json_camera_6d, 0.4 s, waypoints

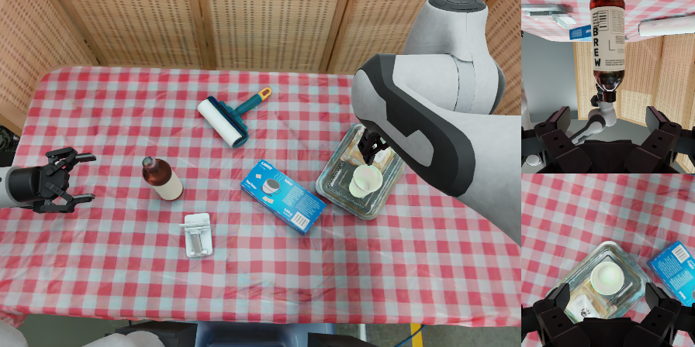R 269 -37 706, 4 57 82, -97 22 -10, 85. L -375 7 746, 99 -13 5, -14 -93 34, 85. Camera 874, 1 -35 -94
{"right": {"position": [0.269, -0.037, 0.706], "rotation": [0.235, 0.795, -0.559, -0.971, 0.219, -0.097], "gripper": 0.085}, "left": {"position": [-0.375, 0.007, 0.746], "rotation": [-0.001, 0.343, 0.939, -0.135, -0.931, 0.340], "gripper": 0.085}}

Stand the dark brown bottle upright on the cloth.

{"right": {"position": [0.269, -0.036, 0.706], "rotation": [0.237, 0.795, -0.558, -0.970, 0.223, -0.095], "gripper": 0.085}, "left": {"position": [-0.375, 0.008, 0.750], "rotation": [-0.003, 0.346, 0.938, -0.132, -0.930, 0.343], "gripper": 0.085}}
